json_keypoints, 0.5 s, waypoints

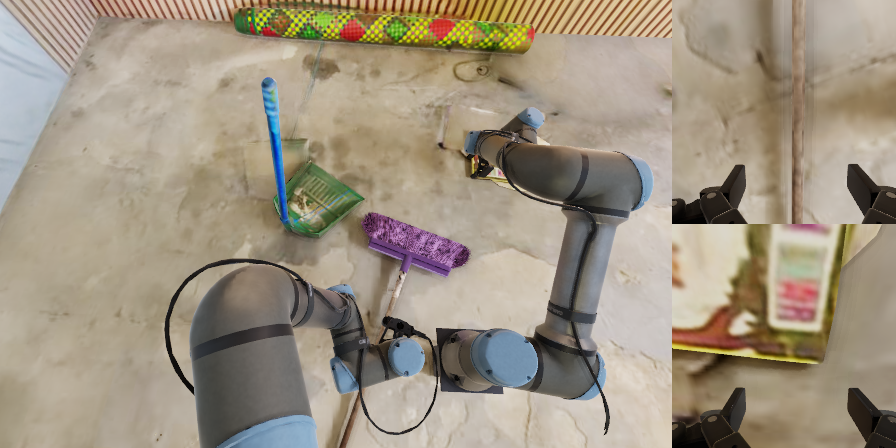R 729 -459 45, -1 27 -96, -100 -3 0, 88. L 5 -71 132, 6 6 -100, -33 -94 -8, 87. Camera -43 51 1183, 40 2 -92, 4 -100 0
{"right": {"points": [729.6, -492.0, 160.7, 782.3, -457.8, 45.2, 674.8, -460.8, 45.3]}, "left": {"points": [-2.0, -78.7, 251.3, -12.4, -121.3, 127.4, 23.0, -20.6, 136.1]}}

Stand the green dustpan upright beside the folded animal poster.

{"right": {"points": [729.4, -490.3, 203.6, 782.0, -456.0, 88.0, 674.4, -459.1, 88.2]}, "left": {"points": [-2.2, -78.5, 251.0, -12.5, -121.1, 127.1, 23.0, -20.3, 135.9]}}
